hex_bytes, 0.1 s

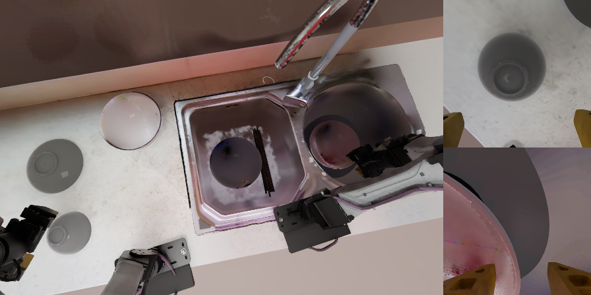R 490 828 134, -5 100 7, 57 8 -82, 40. L -424 562 -82, -15 99 6, 39 0 92, 86. Camera 699, 0 97 23, 100 0 0

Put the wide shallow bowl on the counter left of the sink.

7FD800811800800800940800800800800800800187
